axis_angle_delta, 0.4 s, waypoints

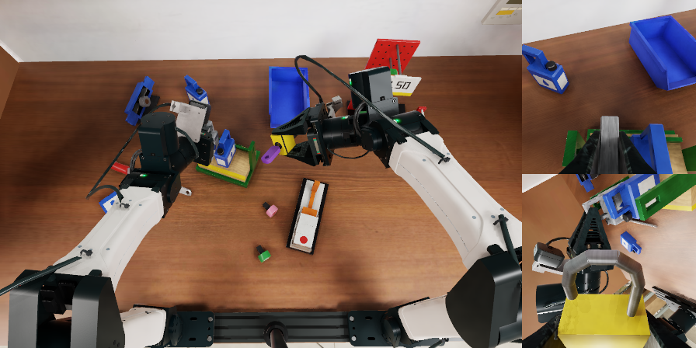R 349 -4 237, 10 90 -43, -53 -32 -78, 44. L 422 166 158, 78 -31 -54, -36 -93 1, 12. Camera 56 36 790, 37 1 -93, -1 -100 -1

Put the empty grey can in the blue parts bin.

right position: 0.0 0.0 0.0; rotation: -0.59 0.80 0.09 0.1; gripper: 3.0
left position: 2.1 -1.8 10.7; rotation: -0.14 -0.95 -0.28 4.3; gripper: 0.0
